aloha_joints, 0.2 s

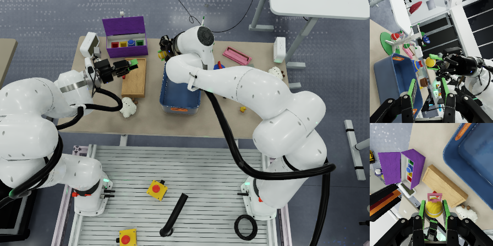R joints 54 9 -13 -113 25 158 81, 534 84 234, 38 48 -79, -72 -39 -58, 36. L joints -5 -13 8 -154 -108 108 75, 482 204 229, 46 -89 -3, -28 -18 94, 51. Camera -184 -23 1149, 39 0 -92, 3 -100 2
[-0.090, -0.234, 0.132, -2.679, -1.879, 1.879, 1.308, 0.57, 0.948, 0.152, -0.222, -1.970, 0.435, 2.751, 1.415, 0.40]

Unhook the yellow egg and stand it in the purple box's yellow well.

[-0.089, -0.236, 0.132, -2.681, -1.881, 1.884, 1.309, 0.57, 0.909, 0.206, -0.165, -1.854, 0.690, 2.622, 1.409, 0.40]
